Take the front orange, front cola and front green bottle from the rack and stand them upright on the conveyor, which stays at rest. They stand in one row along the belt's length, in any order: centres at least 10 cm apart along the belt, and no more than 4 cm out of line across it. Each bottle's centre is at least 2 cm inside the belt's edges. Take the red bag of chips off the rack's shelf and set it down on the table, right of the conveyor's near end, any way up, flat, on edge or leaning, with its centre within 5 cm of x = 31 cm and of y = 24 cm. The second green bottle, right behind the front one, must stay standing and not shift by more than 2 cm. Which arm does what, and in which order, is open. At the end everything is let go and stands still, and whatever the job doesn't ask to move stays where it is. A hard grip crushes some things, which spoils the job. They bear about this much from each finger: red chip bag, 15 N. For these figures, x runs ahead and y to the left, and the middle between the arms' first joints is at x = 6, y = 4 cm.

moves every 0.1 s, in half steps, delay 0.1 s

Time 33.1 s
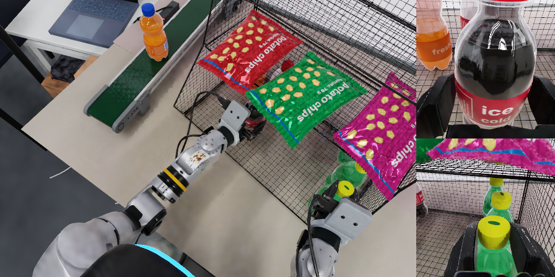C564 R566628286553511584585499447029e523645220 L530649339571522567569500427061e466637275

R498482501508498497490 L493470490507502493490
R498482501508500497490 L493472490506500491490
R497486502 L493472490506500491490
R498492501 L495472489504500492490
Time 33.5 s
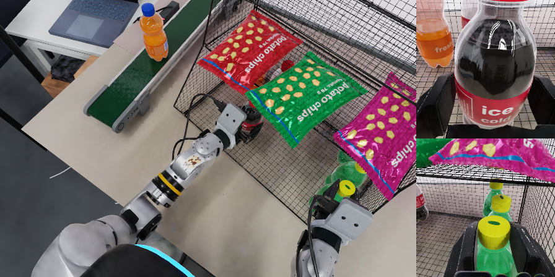C564 R566627286553509584585500447029e523645220 L527649337571522567569500427061e464639273

R498496501 L501472490504502492490
R498498501 L502474496506502494490
R498500501 L504478499506502494490
L504478499506502494490
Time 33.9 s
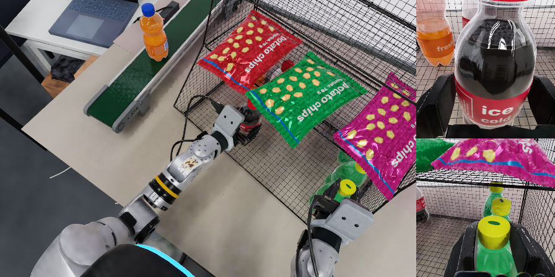C564 R566626287553508584585500447029e523646220 L526648336571522567569500427061e463640272

L504478499504502492490
L506478501504502492490
L506482501506500494490
L503488501
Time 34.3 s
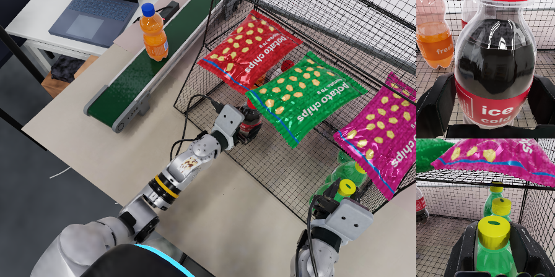C564 R566626287553508584585500447029e523646220 L527646336571520567568500427061e463640273

L503492501
L502496499
hold
hold
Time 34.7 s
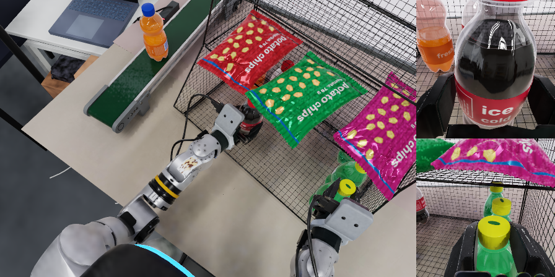C564 R566626287553508584585500447029e523646220 L527645336572518567568500427061e463640272

hold
hold
R487498499498492501490 L473494489500498500490
R473496499499486498490 L446488476499496498490
R467496498500484500490 L439486473500494500490
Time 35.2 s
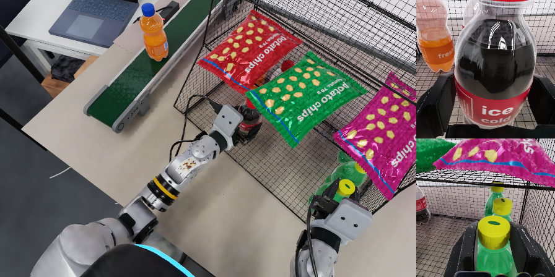C564 R564626287551508586586500449029e523646220 L525645335571517568569500428061e461641271

R466496496499484498490 L436482475499494498490
R460494497498482501490 L431478476500492500490
R457494497498480501490 L421480475500490500490
R467498498498484501490 L442484481498494501490
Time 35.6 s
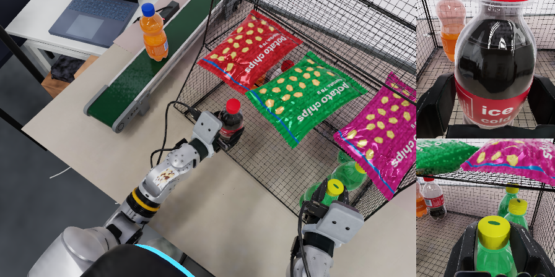C564 R558624286542508590591500458029e523646218 L513642330568517571572500431061e454644266

R469502501498484501490 L440482492497488499490
R464502504497482499490 L431482500497482499490
R457500507498480501490 L413484502498476501490
R469502504498486501490 L440490503498484501490
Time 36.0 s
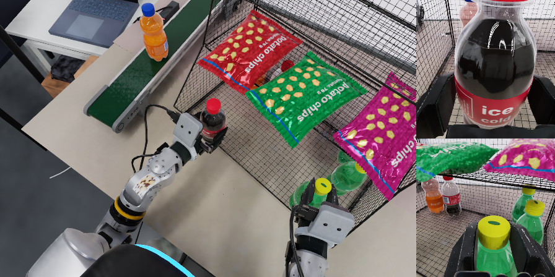C564 R552623287533508594595500467029e523646217 L502638328563516576577500436061e449645262

R471504507498486501490e508498490 L439486513498482501490
R470504513498482501490e512496490 L435486521497476502490
R462504515498478501490 L418480528497470502490
R474504512499486503490 L438488519497478502490
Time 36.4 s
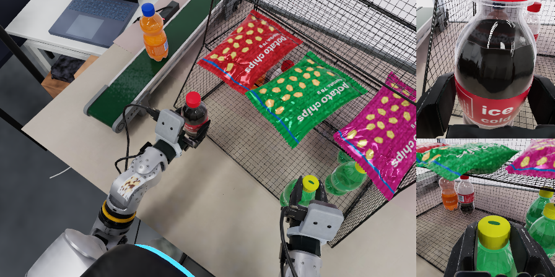C564 R545623289521508597598500479029e525645216 L490633331551516584585499448061e447646261

R475502514500486500490 L439488521497478502490
R473502518500484500490 L433486525495476503490
R464502521500480500490 L418480532498470504490
R475502516499484503490 L436490523498478504490
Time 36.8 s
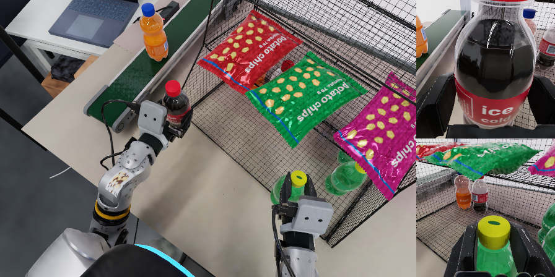C564 R541623291513508599599499487029e525645217 L481629335541515590591499458061e447645264

R473502518498484501490 L439496528495478503490
R470502520498482501490 L436492537495474503490
R462504522498480501490 L424490548497468502490
R462504522501478502490 L425504557494472502490
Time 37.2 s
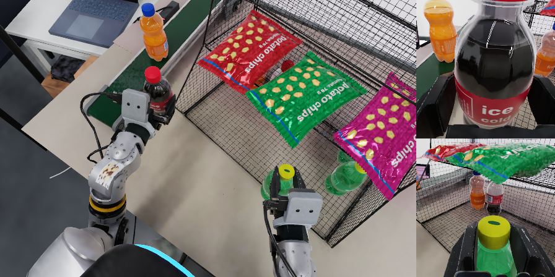C564 R535623294502508600600500498029e526644218 L472625340529514595596499471061e447643268

R465502523501480502490e513492506 L430510565492476503490
R465502523500480500490 L432508571495478503490
R475500516498486501490 L450508552497484502490
R475502516499486503490 L454512554497484502490
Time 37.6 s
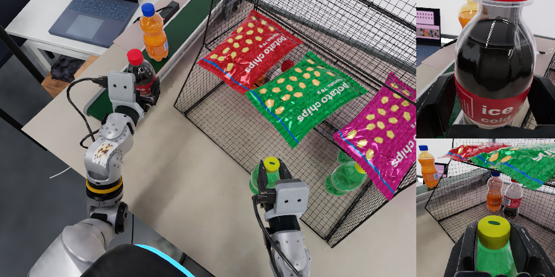C564 R528624298490508599599499510029e528643220 L462624350517516597599499483061e447640274

R473502518499484503490 L455512563497484502490
R467502522499480503490 L448510577498480504490
R478498517501486502490 L456512557498484504490
R472500519501484502490 L457514555498484504490
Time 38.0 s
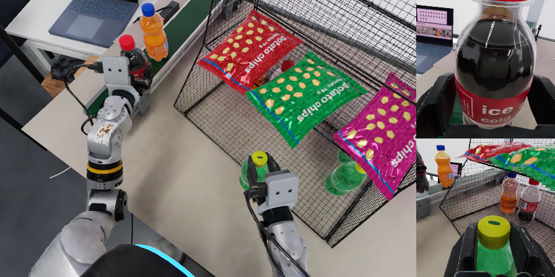C564 R522624301480509598598500521029e529642222 L456625361509517598600498492061e447637279

R467500522501482502490 L459510553499486503490
R468500524500480500490 L457504552499486503490
R471500521500482500490 L468510531499490503490
R474500519499484503490 L480514513498494504490
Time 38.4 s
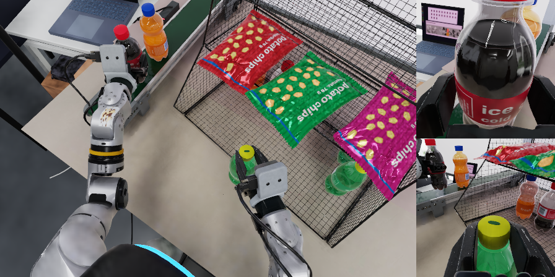C564 R515624304466509594594500534029e530641225 L451627370502518598600498499061e448633283

R479500519501488502490 L486510504
R482500517501490502490 L487510502
R490498514501494502490 L488508500
R493496512501496502490 L487508502
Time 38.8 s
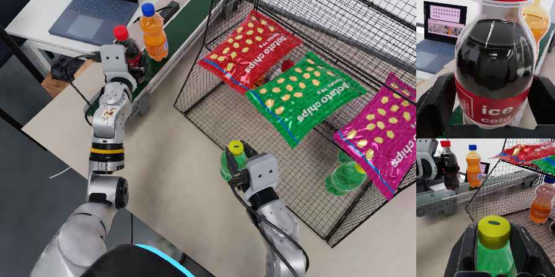C564 R511625307459509591591501541029e530640228 L451628370501518598600498499061e448633283

R495494511501496502490 L487508502
R493494512502494499490 L487510502
R492494513503494501490 L488510500
R495496511501496502490 L488508500
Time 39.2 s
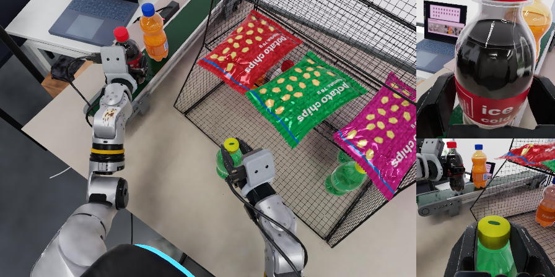C564 R508624308455509589589500546029e530639229 L451629370501518598600498499061e448633283

R500496507 L488506500
R503494505 L487504502
R505494504 L488504500
R505494504 L488504500
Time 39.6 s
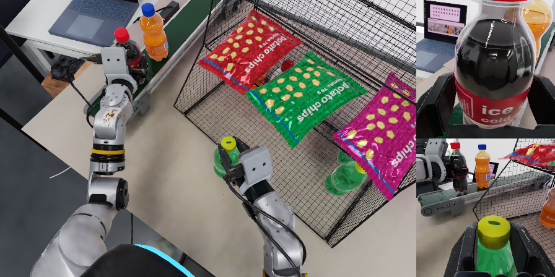C564 R507625308454509588588501547029e530639230 L451630370501518598600498499061e448633283

R507494503 L488502500
R507494503 L488502500
R507496503 L493502500
R507498503 L496500501
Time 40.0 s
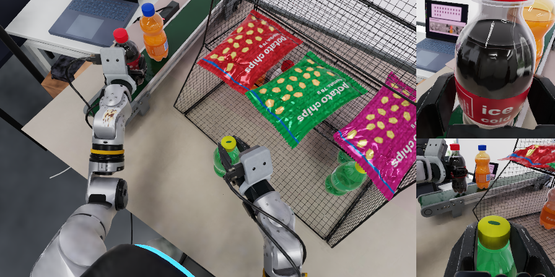C564 R508624309454509588589501546029e530639230 L450631370500518598600499500061e447633283

L496498501
L498498501
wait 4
L498500501
L497502502
L497506502
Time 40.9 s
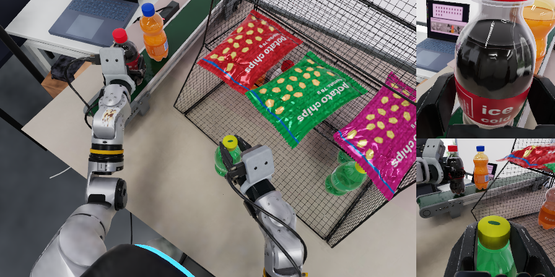C564 R508624309454509589589501546029e530639230 L449631370500518598600500500061e447633283

L497508502
L498506501500500500522
L497506499500500500522
L499504498500500500519
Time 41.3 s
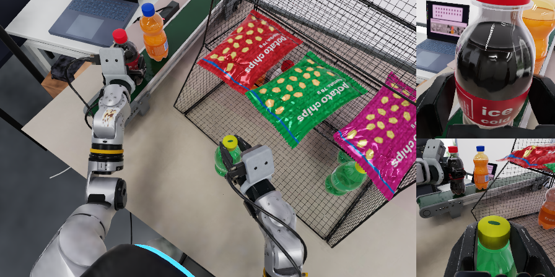C564 R508624309454509589589501546029e530639230 L449629371500515599600500500079e447633283

L502516496
L502518496493500500500
L502520496493500500500
L501518497493500500500
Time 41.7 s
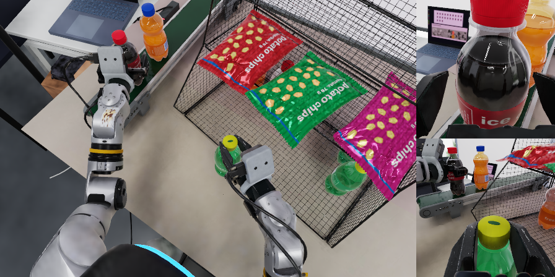C564 R508624309454509589589501546029e530639230 L449630371500516599600500500081e447634282

L501508468
L500502438
L502490437
L510484436503506498500
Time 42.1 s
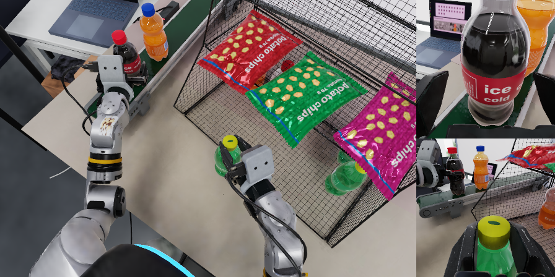C564 R508624309454509589589501546029e530639230 L448631363499518598600501501081e446637277

L519492430505512497500
L523496425505514497500
L534496428507520496500
L543504431507528496500
